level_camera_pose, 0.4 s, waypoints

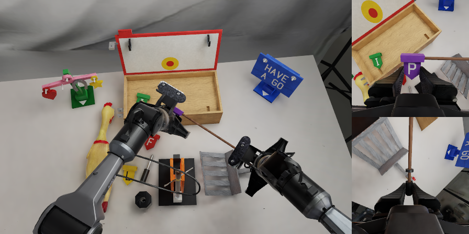R 237 735 201, 17 94 30, 55 -34 76, 14. L -17 733 343, 24 88 41, 82 4 -57, 35. Camera 899, 0 90 43, 100 0 0
R559684300517594530555466576014 L496683336524588541582504443035

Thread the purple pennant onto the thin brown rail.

R559684300517594530555466576000 L499684333524588541582504443000
